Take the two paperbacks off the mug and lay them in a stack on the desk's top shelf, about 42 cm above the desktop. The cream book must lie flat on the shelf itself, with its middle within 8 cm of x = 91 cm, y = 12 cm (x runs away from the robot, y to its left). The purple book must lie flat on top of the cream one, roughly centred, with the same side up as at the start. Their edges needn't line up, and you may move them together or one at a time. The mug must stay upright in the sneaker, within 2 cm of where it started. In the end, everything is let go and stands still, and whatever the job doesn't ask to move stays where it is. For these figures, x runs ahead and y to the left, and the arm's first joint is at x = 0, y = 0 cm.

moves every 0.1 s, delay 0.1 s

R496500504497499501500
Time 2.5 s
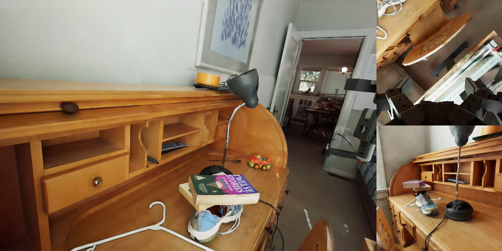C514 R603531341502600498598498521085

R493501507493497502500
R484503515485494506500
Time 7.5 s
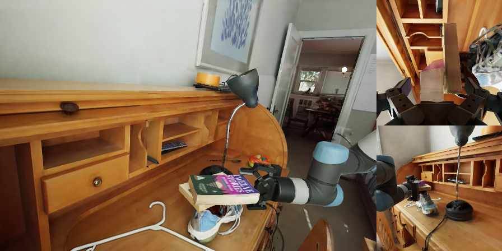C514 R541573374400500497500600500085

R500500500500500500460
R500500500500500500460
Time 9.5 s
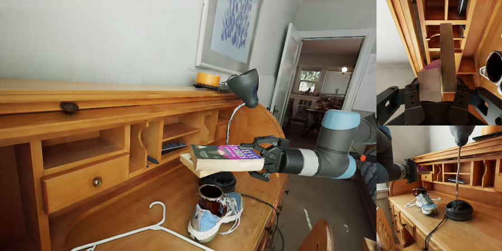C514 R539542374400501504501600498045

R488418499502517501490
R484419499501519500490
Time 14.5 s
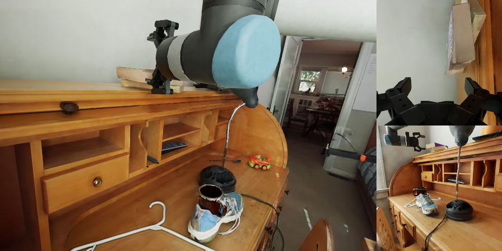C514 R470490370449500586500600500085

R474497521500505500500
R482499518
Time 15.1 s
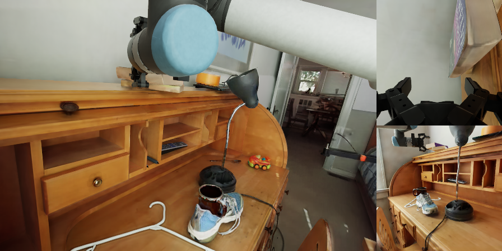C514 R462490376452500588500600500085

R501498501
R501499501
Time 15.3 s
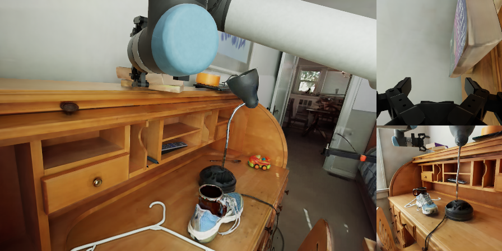C514 R462490376452500588500600500085

hold
R501498501
R501498501
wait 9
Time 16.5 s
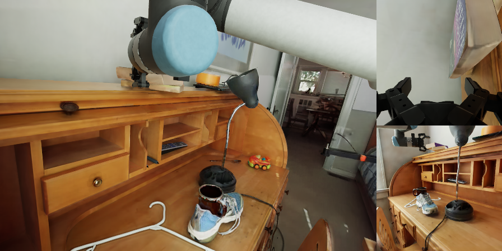C514 R462490377452500588500600500085

hold
R502499504
R503499508
R505498513
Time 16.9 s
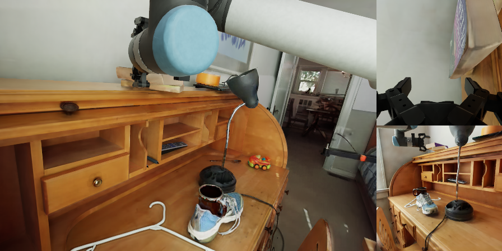C514 R463490378452500588500600500085

R505498515
R506498517
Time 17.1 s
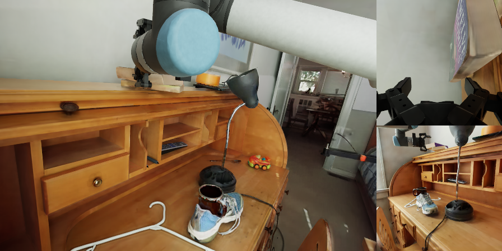C514 R464490380452500588500600500085

R505498517
R505498517
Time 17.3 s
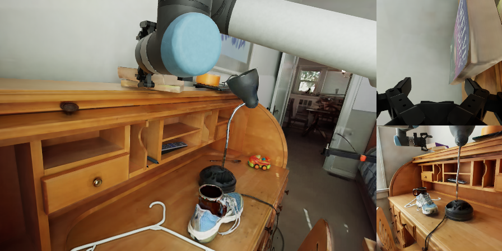C514 R465490384452500588500600500085

R505498517
R505498514
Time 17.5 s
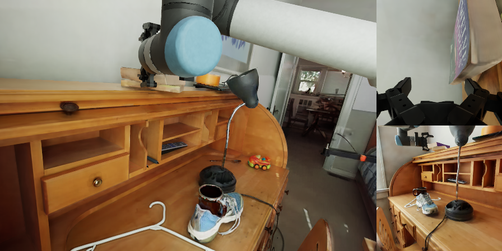C514 R465490386452500588500600500085

R504498511
R501498501
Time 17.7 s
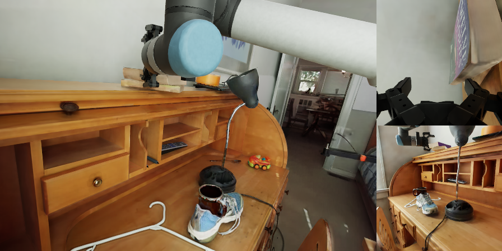C514 R466490389452500588500600500085

R500498493
R502498479
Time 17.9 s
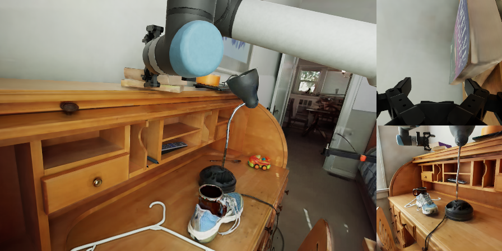C514 R466490389452500588500600500085

R504498469
R509498462
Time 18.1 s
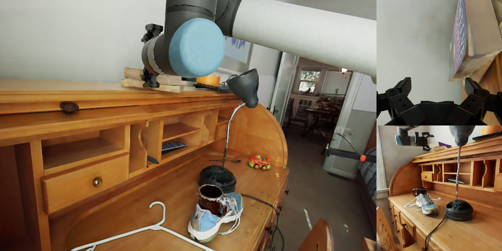C514 R467490385453500588500600500085

R512498461
R513498470
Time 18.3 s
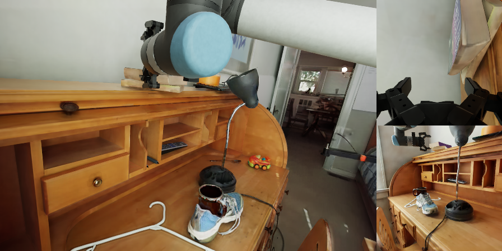C514 R469490377453500588500600500085

R509497478
R504498490
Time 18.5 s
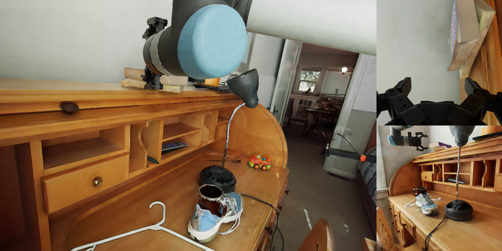C514 R471490373453500588500600500085

R501498494
R500498498
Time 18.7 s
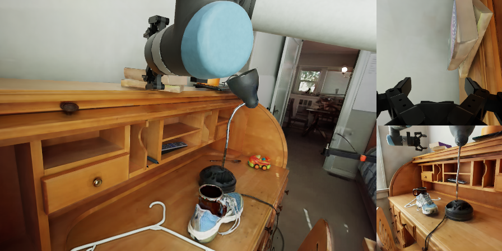C514 R471490372453500588500600500085

R500499498
hold
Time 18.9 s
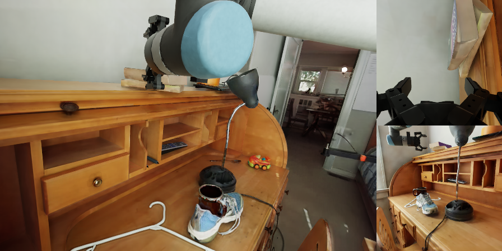C514 R471490372452500588500600500085

hold
hold
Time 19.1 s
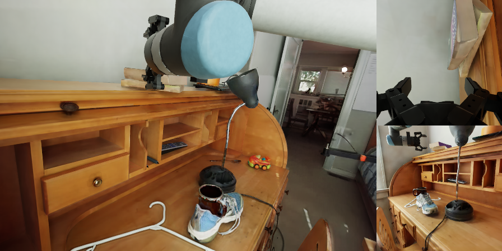C514 R471490372452500588500600500085

hold
hold
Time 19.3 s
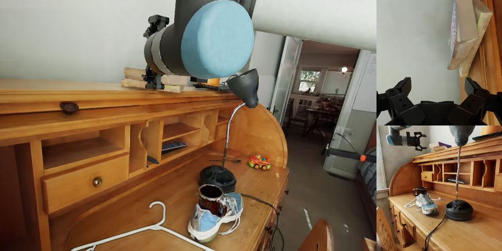C514 R471490372452500588500600500085

hold
hold
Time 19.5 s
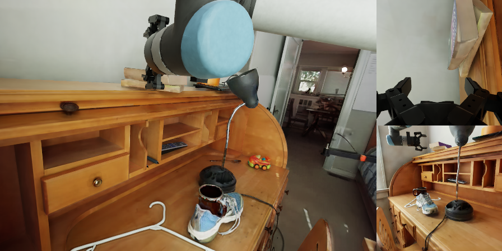C514 R471490372452500588500600500085

hold
hold
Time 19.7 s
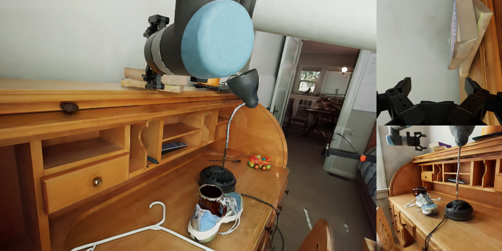C514 R471490372452500588500600500085

hold
hold
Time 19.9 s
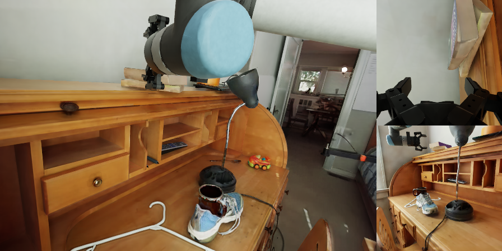C514 R471490372452500588500600500085

done
